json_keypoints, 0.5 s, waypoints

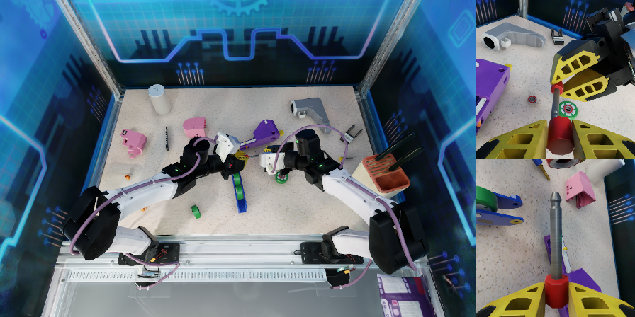R 299 -95 159, 48 70 -53, 72 3 69, 14. L 267 -16 196, 39 -86 -33, -87 -46 19, 17. Camera -164 -8 951, 49 1 -87, 0 -100 -2
{"right": {"points": [240.8, -178.4, 222.3, 286.6, -95.1, 147.1, 311.3, -94.2, 171.0]}, "left": {"points": [220.9, 87.4, 235.0, 251.2, -24.6, 199.2, 283.4, -7.5, 192.3]}}

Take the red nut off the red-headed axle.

{"right": {"points": [238.9, -178.5, 217.8, 286.7, -93.0, 147.8, 301.0, -91.9, 161.7]}, "left": {"points": [215.8, 95.7, 229.1, 250.1, -12.4, 188.2, 269.8, -2.0, 183.7]}}
